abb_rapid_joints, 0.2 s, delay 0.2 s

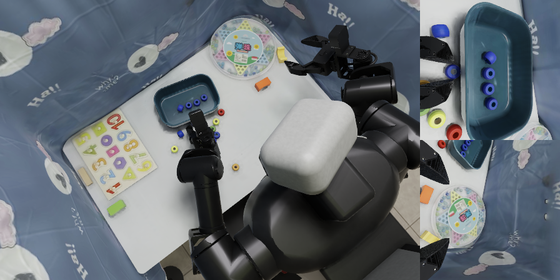R joints 19 -7 -29 -154 19 69 59, 378 -352 247, 80 17 -57, 24 -97 4, 92. L joints 2 8 -26 -113 27 61 29, 423 34 17, 63 -17 -76, -26 -97 0, 27. Camera 117 188 1157, 19 -14 -97, -60 -80 0
T_ROB_R: MoveAbsJ [18.6,-6.7,-28.9,-153.6,19.0,69.4,59.5], vmax, fine, tool0;
T_ROB_R: g_MoveTo 92.4;
T_ROB_L: MoveAbsJ [1.6,7.6,-25.7,-112.8,26.7,61.1,28.7], vmax, fine, tool0;
T_ROB_L: g_MoveTo 27.4;

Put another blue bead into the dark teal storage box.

T_ROB_L: MoveAbsJ [2.1,7.5,-25.2,-115.0,27.7,63.3,29.8], vmax, fine, tool0;
T_ROB_L: g_MoveTo 10.2;
